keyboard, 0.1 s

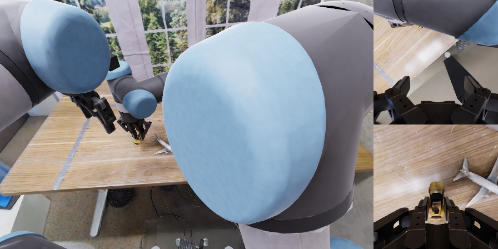R -200 541 460, 1 100 -1, 97 -1 -23, 23. L -224 314 312, 1 100 1, 80 -1 -60, 85. Camera 623, -1 72 69, 100 1 0

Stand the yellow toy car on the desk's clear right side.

R> r5 x23
